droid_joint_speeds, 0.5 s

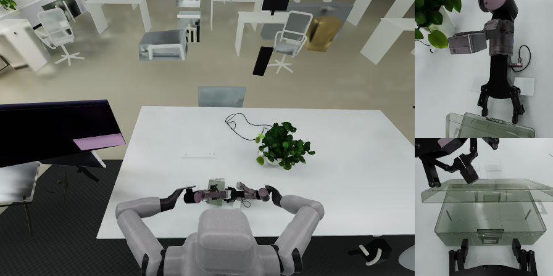R joints 68 47 -122 -75 66 -31 30, 408 -106 28, 21 88 -42, 97 -23 0, 68. L joints -64 43 94 -112 -35 33 -3, 395 -46 115, 39 -63 -67, -90 -9 -44, 0. Camera -60 59 1201, 64 -4 -77, -3 -100 2

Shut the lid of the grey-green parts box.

[0.00, 0.00, 0.00, 0.00, 0.00, 0.00, 0.00, 0.04, 0.07, -0.08, 0.03, 0.08, 0.04, -0.03, 0.06, 1.00]
